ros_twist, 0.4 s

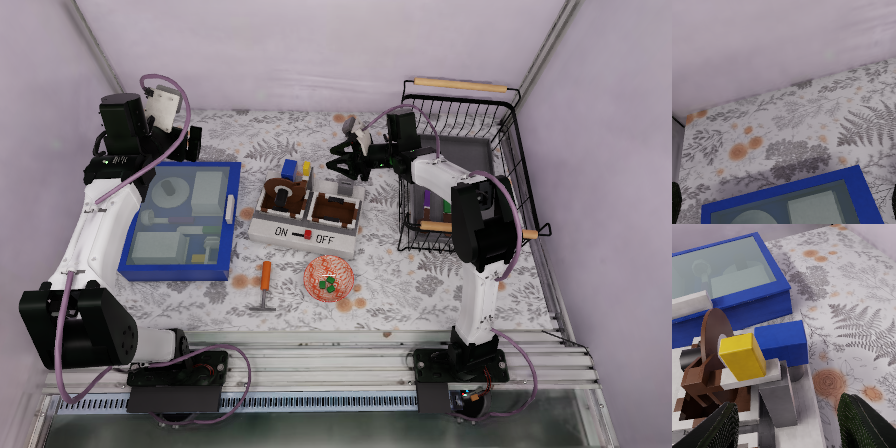R 454 -27 171, 23 90 -37, 95 -29 -12, 43. L 427 306 307, 88 -7 -47, -18 -97 -19, 94. Camera -165 8 937, 50 -4 -87, -2 -100 4

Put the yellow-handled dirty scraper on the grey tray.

right_twist: {linear: {x: -0.012, y: 0.021, z: -0.024}, angular: {x: -0.01, y: -0.06, z: 0.05}}
right_gripper: {position: 0.044}
left_twist: {linear: {x: 0.000, y: 0.000, z: 0.000}, angular: {x: 0.00, y: 0.00, z: 0.00}}
left_gripper: {position: 0.094}
